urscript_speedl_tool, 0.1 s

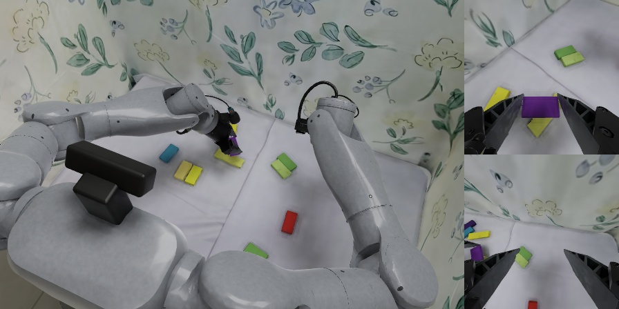R 234 842 614, 15 84 52, 96 -1 -26, 78. L 10 979 674, 51 85 13, 27 -1 -96, 59. Camera 1032, 0 84 55, 100 0 0

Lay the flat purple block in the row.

speedl(in_tool([0.000, 0.000, 0.000, 0.00, 0.00, 0.00]), a=5) # right
rq_move(0) # right
speedl(in_tool([0.009, 0.246, 0.019, -0.62, 0.01, 0.93]), a=5) # left
rq_move(101) # left
